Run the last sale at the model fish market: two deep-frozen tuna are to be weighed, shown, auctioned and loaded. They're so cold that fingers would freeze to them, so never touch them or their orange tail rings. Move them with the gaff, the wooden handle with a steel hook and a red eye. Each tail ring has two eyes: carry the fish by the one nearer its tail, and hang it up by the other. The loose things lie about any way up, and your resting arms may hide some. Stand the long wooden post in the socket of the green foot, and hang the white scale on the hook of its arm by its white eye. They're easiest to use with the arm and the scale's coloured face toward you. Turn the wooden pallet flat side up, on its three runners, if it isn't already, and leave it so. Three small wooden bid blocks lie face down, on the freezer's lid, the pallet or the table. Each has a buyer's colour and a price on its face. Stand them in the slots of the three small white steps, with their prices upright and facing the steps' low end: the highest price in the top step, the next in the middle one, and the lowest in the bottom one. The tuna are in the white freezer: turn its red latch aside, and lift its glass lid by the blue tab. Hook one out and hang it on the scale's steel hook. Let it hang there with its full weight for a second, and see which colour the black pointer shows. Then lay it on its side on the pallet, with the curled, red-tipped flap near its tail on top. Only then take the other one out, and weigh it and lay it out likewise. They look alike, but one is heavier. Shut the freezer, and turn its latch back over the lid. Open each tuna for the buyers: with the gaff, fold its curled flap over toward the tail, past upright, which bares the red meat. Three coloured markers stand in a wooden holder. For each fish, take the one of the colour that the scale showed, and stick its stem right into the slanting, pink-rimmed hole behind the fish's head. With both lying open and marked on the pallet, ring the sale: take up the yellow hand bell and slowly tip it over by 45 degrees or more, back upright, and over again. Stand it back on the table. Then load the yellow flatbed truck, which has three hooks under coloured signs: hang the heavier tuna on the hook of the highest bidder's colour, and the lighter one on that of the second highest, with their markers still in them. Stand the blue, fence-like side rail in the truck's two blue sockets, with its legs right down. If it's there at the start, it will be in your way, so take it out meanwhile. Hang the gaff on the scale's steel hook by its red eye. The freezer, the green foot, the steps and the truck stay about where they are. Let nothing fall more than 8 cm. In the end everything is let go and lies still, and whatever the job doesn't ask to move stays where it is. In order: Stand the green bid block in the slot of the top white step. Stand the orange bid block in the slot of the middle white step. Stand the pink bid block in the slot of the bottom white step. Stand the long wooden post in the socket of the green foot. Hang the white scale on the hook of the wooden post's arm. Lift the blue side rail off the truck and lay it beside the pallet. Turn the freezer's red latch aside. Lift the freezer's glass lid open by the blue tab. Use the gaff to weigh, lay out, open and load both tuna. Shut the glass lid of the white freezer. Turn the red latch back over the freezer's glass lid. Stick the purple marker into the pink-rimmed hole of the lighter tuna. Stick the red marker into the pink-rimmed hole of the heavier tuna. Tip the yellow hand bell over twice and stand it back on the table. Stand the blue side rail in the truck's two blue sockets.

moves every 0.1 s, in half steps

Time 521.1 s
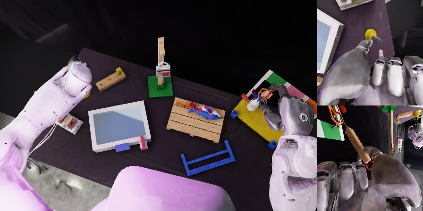C570 R579674323477564574441551438016e589702204 L413729361449586498496500600035e389664272

R500508500
R500508498
R500508498
R500508500
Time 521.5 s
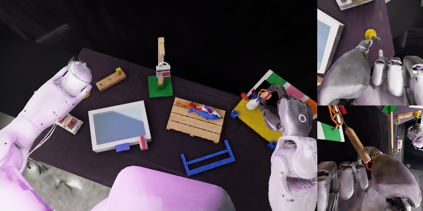C570 R579676323477563574441552438016e589702203 L413729361449586498496500600035e389664272

R498508500
R498504500
R500504500e509492496
R500508498e509492494
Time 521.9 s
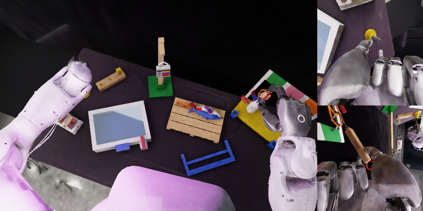C570 R579677323477563574441552438016e589702202 L413729361449586498496500600035e389664272

R500508498
R498508499
R500506500
hold
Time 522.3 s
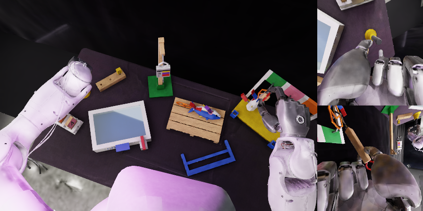C570 R579678323477563574441551438016e590702202 L413729361449586498496500600035e389664272

hold
hold
hold
R495506495
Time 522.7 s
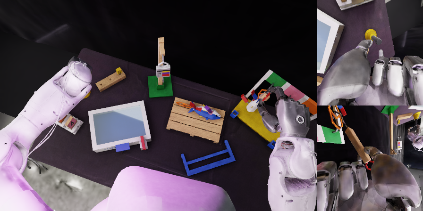C570 R578678322477564574441551438016e589702201 L413729361449586498496500600035e389664272

R491510490
R491510488
R489508488
R489504488
